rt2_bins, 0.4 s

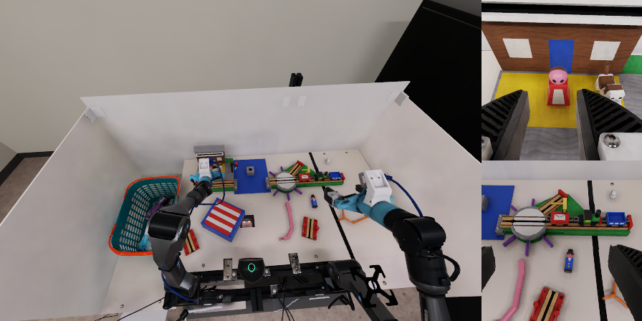R 206 -281 325, 77 2 -64, 3 -100 0, 93. L 500 215 88, 85 -1 -52, 0 -100 1, 36. Camera -68 77 866, 62 -3 -79, -7 -100 -1

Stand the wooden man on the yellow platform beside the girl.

0 128 128 128 128 128 128 0 124 128 130 128 128 128 155
